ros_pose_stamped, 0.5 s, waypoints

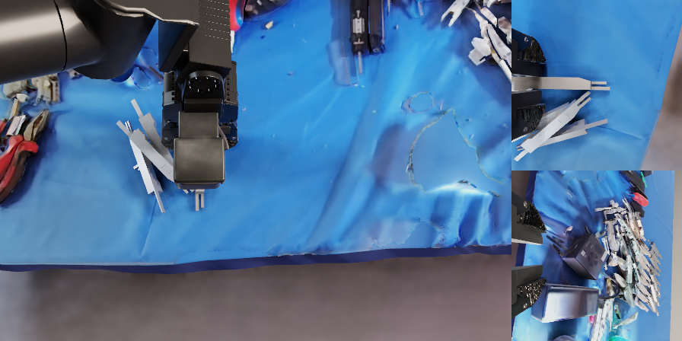R 369 -338 101, 77 21 -60, 25 -97 -3, 25. L 491 213 22, -1 44 -90, -21 88 43, 16. Camera 157 -195 708, 36 40 -84, 16 -92 -36
right_pose: {position: {x: 0.3691, y: -0.3382, z: 0.1015}, orientation: {x: -0.888, y: -0.104, z: -0.443, w: 0.068}}
right_gripper: {position: 0.0251}
left_pose: {position: {x: 0.4915, y: 0.2127, z: 0.0217}, orientation: {x: -0.102, y: 0.969, z: 0.226, w: 0.021}}
left_gripper: {position: 0.0162}

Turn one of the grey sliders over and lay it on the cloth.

right_gripper: {position: 0.0246}
left_pose: {position: {x: 0.4911, y: 0.2125, z: 0.0711}, orientation: {x: -0.101, y: 0.969, z: 0.226, w: 0.021}}
left_gripper: {position: 0.0000}
